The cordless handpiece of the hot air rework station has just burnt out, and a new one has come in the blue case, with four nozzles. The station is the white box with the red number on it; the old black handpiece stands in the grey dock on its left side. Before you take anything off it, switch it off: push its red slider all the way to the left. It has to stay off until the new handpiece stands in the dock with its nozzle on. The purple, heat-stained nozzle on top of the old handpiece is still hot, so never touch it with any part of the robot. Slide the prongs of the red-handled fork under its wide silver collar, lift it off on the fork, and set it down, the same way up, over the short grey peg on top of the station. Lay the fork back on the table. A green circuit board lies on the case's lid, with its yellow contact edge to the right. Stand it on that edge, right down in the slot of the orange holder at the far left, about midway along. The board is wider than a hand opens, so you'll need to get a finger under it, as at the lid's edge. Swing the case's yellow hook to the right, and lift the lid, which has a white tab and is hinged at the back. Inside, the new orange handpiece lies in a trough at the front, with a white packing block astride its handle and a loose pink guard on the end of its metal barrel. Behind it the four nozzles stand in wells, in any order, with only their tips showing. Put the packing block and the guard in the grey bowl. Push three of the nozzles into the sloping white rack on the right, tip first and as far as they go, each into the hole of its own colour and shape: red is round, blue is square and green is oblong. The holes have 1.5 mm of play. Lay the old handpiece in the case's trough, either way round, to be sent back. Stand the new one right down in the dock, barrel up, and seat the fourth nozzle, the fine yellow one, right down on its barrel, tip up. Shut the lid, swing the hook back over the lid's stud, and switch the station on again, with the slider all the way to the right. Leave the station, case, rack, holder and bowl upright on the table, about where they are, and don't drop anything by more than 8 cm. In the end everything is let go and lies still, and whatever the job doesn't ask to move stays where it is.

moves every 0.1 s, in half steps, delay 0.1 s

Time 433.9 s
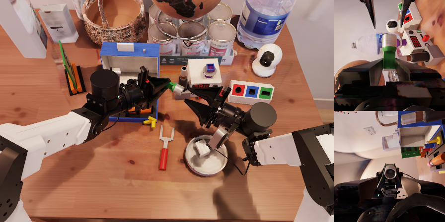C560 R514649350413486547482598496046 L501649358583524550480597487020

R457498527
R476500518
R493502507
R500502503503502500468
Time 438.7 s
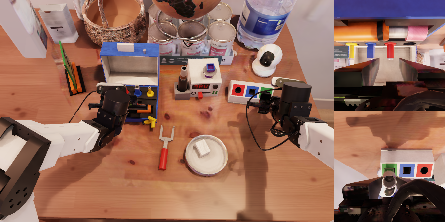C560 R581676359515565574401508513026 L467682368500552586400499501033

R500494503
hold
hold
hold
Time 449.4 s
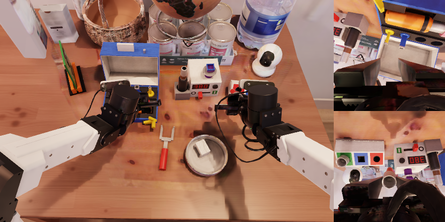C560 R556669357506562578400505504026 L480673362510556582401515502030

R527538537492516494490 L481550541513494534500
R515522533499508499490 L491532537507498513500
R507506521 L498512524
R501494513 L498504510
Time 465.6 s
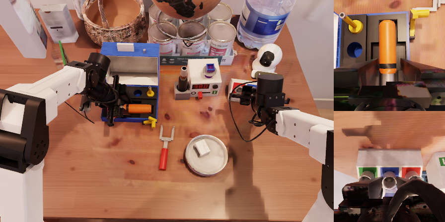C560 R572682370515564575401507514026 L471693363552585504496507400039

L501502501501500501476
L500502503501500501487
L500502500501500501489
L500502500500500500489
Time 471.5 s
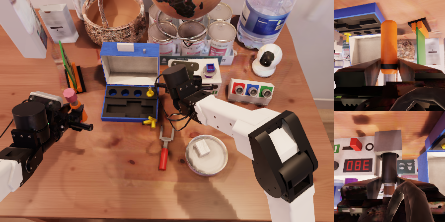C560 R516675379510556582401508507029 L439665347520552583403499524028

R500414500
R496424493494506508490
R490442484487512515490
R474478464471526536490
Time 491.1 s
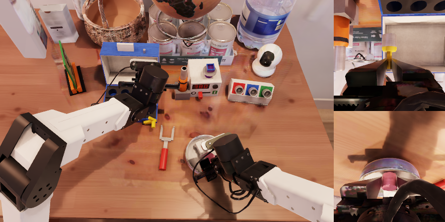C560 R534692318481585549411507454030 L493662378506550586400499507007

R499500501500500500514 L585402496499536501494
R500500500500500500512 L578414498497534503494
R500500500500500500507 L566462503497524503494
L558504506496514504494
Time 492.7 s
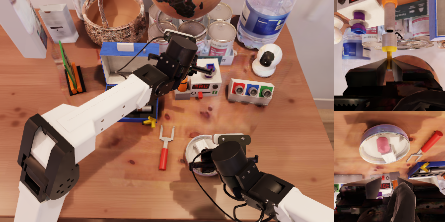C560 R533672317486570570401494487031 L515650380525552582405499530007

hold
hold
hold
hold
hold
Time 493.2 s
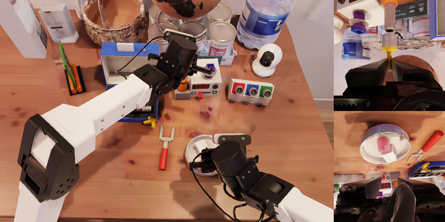C560 R533672317487570570401495487031 L515650380525552582405499530007

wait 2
L500506500
L500510500
L500514500
L500516500
L501514501
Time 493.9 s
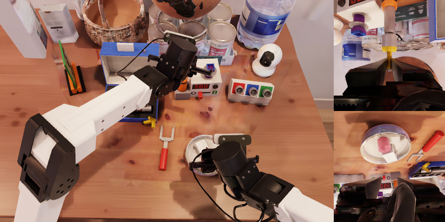C560 R533672317487570570401495487031 L515652380525552581405499530007

L501512501
L501514501
L501512501
L501514501
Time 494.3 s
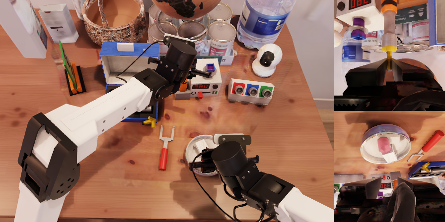C560 R533672317487570570401495487031 L515654380525552582405499530007

L500516500
L500514500
L501512501
L503512500
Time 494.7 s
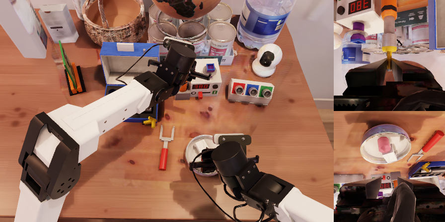C560 R533672317487570570401495487031 L515656380525552582405499530007

L501510501
L503506500
hold
hold
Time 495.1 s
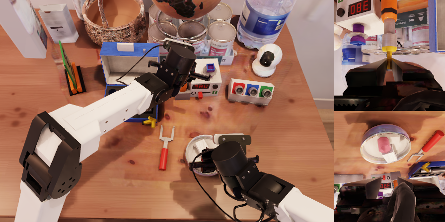C560 R533672317487570570401495487031 L515657380525552582404499530007

L500502500501502499520
L500502500501502499520
L501502499500502500514
hold
hold
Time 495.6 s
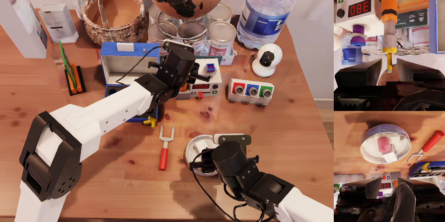C560 R533672317487570570401495487031 L515658380525552582405499530026

hold
hold
L493488484
L488480467
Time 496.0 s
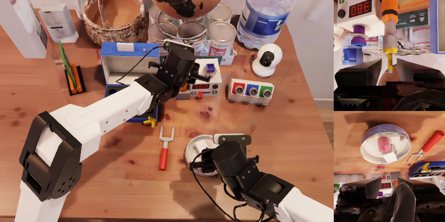C560 R533672317487570570401495487031 L515657379525552581405499530026

L480472461500498500500
L473472463497496500500
L445480483489486503518
L422486502480480505518
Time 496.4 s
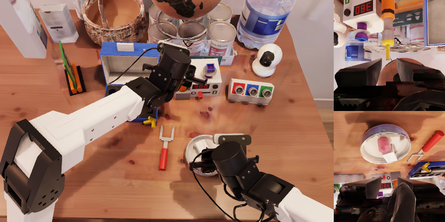C560 R533672317487570570401495487031 L511652373525553581405500530030

L389488517470474506532
L369488522466470508524
L366492525464470506514
L369498528464470506500
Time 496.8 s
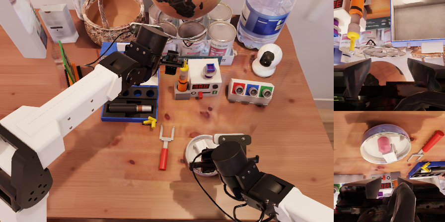C560 R533672317487570570401495487031 L487645379508567574401500511066

L399524542470480506500
L421542553477488505500
L456544547486496503500
L477534533493500501500
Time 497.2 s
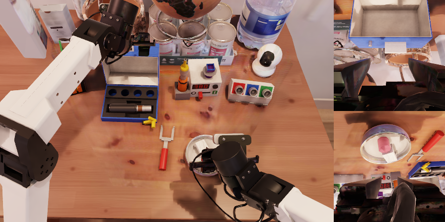C560 R533672317487570570401495487031 L470650390499577564400499500067

L494516514
L498508504
hold
hold
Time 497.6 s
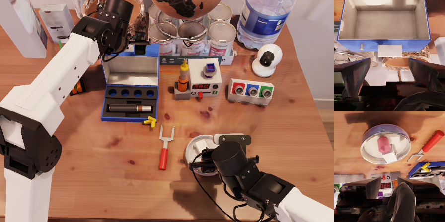C560 R533672317487570570401495487031 L470651391500577564400499501067

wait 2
L500518514
L501532527
L501538530
L501534527
L501516518501500501478
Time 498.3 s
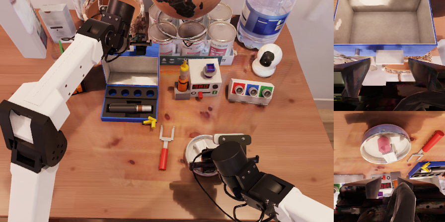C560 R533672317487570570401495487031 L470658396499578563400498501067

L501506507501500501478
L500500503500498500488
hold
hold
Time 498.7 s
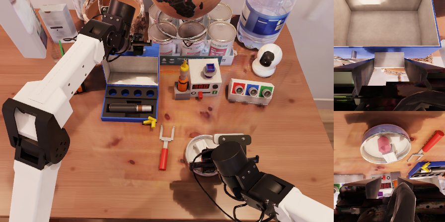C560 R533672317487570570401495487031 L469659397499578563400498501050

hold
L501492475506500500507
L500488450510500499500
L499490418514500500500
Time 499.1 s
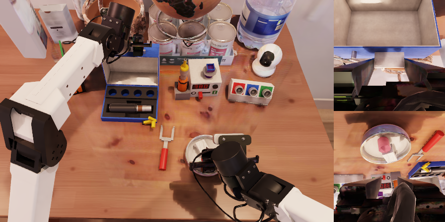C560 R533672317487570570401495487031 L469658395499576565400498501050

L498496400518500499500
L500510392520500500500
L500522395520500500500
L499540401521500499500
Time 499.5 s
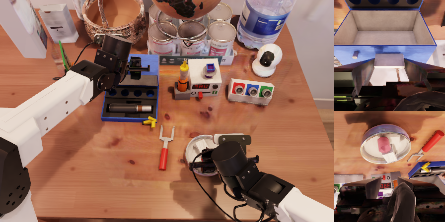C560 R533672317487570570401495487031 L469659373499566575400499500050

L499550407521500499500
L499564418523500501500
L499574426523500501500
L501582441523500501500
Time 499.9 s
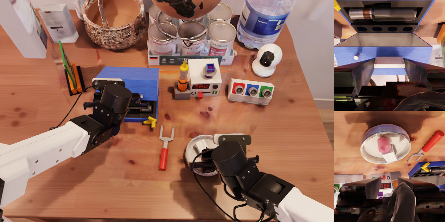C560 R533672317487570570401495487031 L468672355499555584400499500050

L501586452523500501500
L501566472518500499500
L500546483516502499500
L502518493510500499517
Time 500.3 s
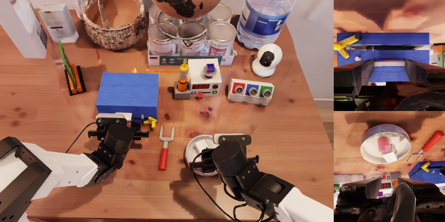C560 R533672317487570570401495487031 L468687349500545589400500500050

L502504496504500502517
L500496500501500501510
hold
hold
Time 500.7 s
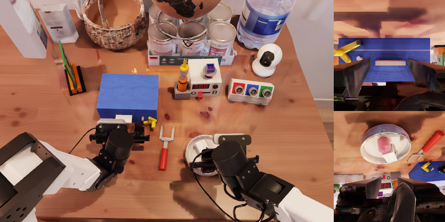C560 R533672317487570570401495487031 L469688348500544590400499500065

hold
hold
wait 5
R481506509501504504500 L498492483
R464512518501508507500 L498484466
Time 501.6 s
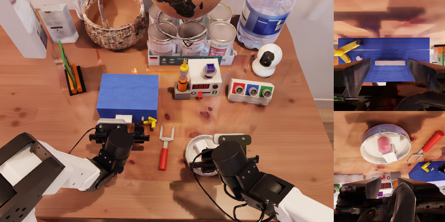C560 R532672317488570570401495488031 L468687347500544590400499500065

R428522538500516517500 L493476455
R403526554501524524500 L486474450
R387530561499528528493 L460468458499504499510
R387530561501530530493 L440464466499508499510
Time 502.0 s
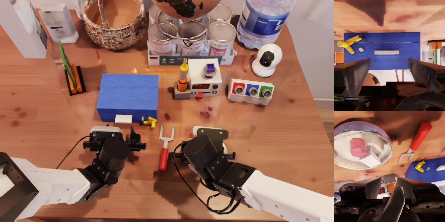C560 R518678324489570570401487497030 L465682339500543590400499501068

R395532556501530527500 L419456470500514500517
R403532552499528525500 L410450467499518501512
R430524537498522518500 L413452467497518503506
R457518522500514511500 L423460466496518504500
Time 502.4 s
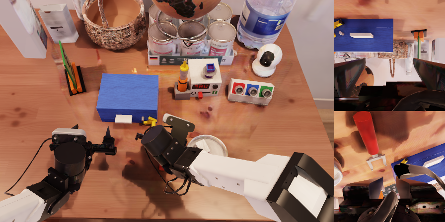C560 R495684335489568572406469515025 L445669333506541591400501506086

R484512507498508504500 L448478472493516504500
R497510500 L472490480494514503500
R501506499 L493496490497510500500
R501508499 L503494497500506500500
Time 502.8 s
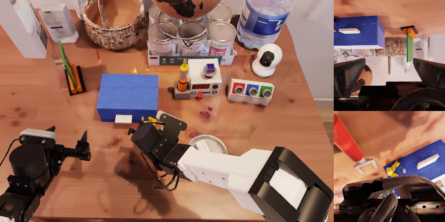C560 R493685336489568572408466518025 L436667329510544589401499511086

R501508499 L507494502
R503508497 L507492502
R503506497 L506492503
R501504499 L504492502
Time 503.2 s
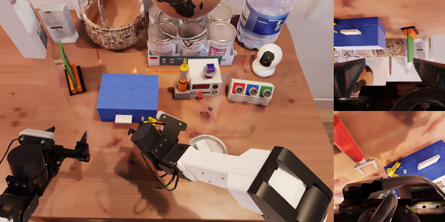C560 R493685336490568572407467518025 L437667329511544589401499513086

L504494502
L503496500
hold
hold
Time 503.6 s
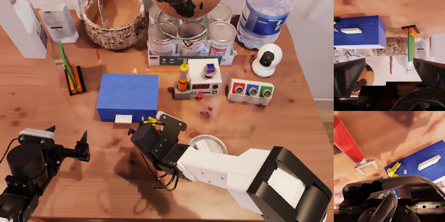C560 R493686336490568572407467519025 L437666329512544589401499513086

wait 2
R498514513
R497524525
R492528535
R486524541
R482512528
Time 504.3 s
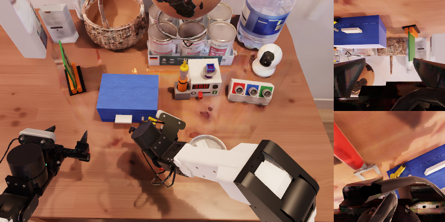C560 R493691340492569572407468520025 L437666329512544589401499514086

R481500515
R479484507
R480476502
R479472501
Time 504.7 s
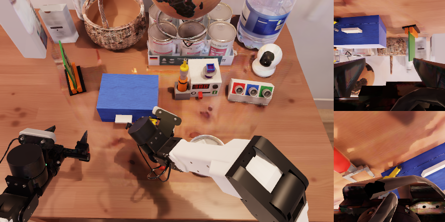C560 R490691343492569572407468520025 L437666329512544589401499514086

R473470501
R469470502
R467476501
R479488501
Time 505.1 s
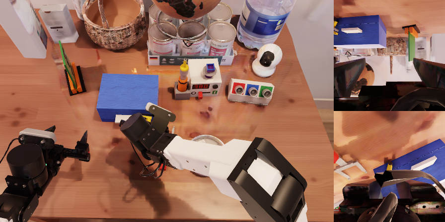C560 R486686343491569572407469519025 L437666329512544589401499514086

R492496500
R496498501
R496498501
R496498501
R496498501
R496498501
R496498501
R497498500
R497498500
R496498501
R497498500
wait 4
R504498496
R512496492
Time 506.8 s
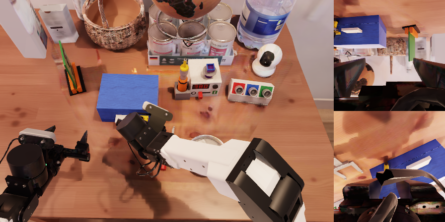C560 R485686343491569572407468519025 L437666329512544589401499514086

R515482478
R518470464
R528472465502500493500
R540480475502502487500
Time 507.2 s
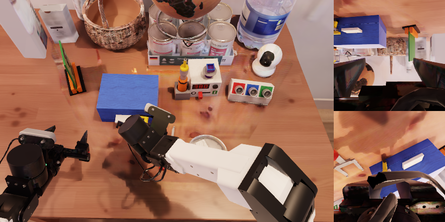C560 R485681339487568572408465517025 L437666329512544589401499514086

R569498509506500478500
R588510535511498471500
R609518562516496465500
R616518572518492464500
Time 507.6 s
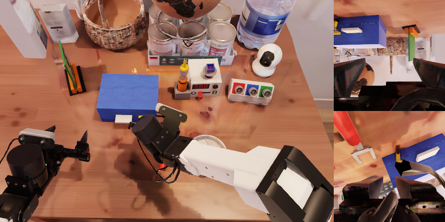C560 R497681342492566574405473514025 L437666329512544589401499514086

R619516575518490461500
R614516573518488461500
R603516567516488462500
R596520563514488465500
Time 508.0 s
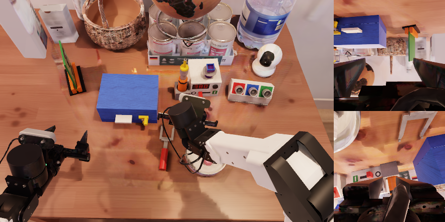C560 R518684356501558581401492508025 L437666329512544589401499514086

R568516543509492472500
R546510525506494480500
R522506509503496489500
R514508500499498493500
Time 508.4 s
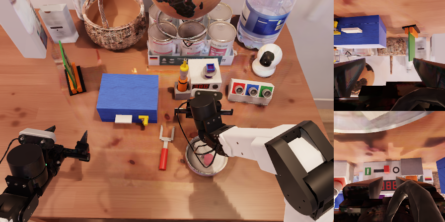C560 R530685365505552585400505503025 L437666329512544589401499514086

R507508496
R509508495
R510508496
R509510495
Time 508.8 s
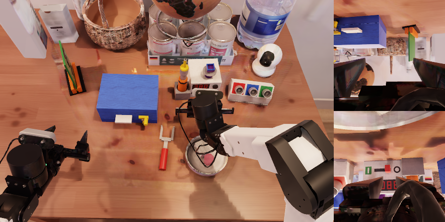C560 R530685365504552585400505501025 L437666329512544589401499514086

R507508496
R506504497
R504502499
hold
